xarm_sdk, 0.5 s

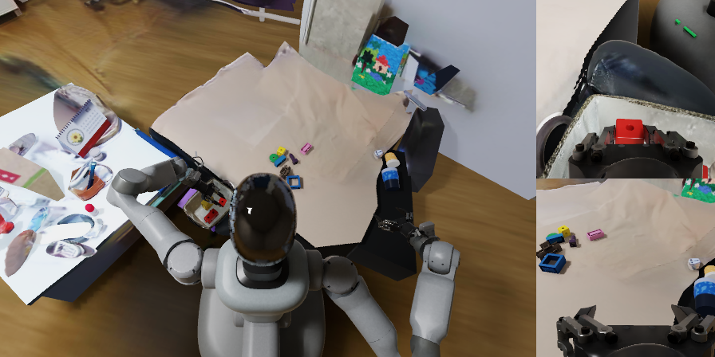R 299 -472 205, 75 28 -60, 35 -94 1, 97. L 412 223 -69, -21 -67 -71, -95 30 0, 35. Camera -181 -7 1301, 48 1 -88, 6 -100 2
right.set_servo_cartesian([298.6, -472.0, 205.1, 179.4, -53.1, 20.9])
right.set_gripper_position(850)
left.set_servo_cartesian([411.7, 222.5, -68.7, -179.7, -44.5, -107.6])
left.set_gripper_position(311)

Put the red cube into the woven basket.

left.set_servo_cartesian([410.6, 222.3, -102.2, -179.9, -44.5, -107.6])
left.set_gripper_position(0)
